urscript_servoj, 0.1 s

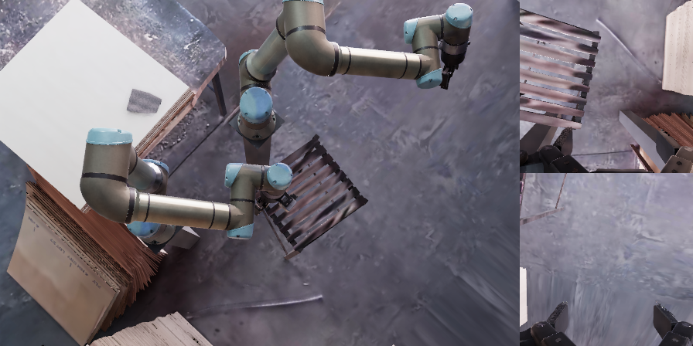R joints -45 -70 85 -120 -106 31, -441 -812 237, -36 1 -93, 21 -97 -9, 88. L joints -51 -92 116 -108 -97 -143, -258 -56 155, 0 16 -99, -4 99 16, 88. Camera -397 125 1797, 13 -14 -98, -73 -68 0
servoj([-0.7813, -1.2187, 1.4819, -2.1022, -1.8462, 0.5417]) # right
rq_move(0) # right
servoj([-0.8880, -1.6111, 2.0258, -1.8896, -1.6946, -2.4873]) # left
rq_move(0) # left

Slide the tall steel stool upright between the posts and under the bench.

servoj([-0.9431, -1.3529, 1.8276, -1.8721, -1.6770, -2.5987]) # left
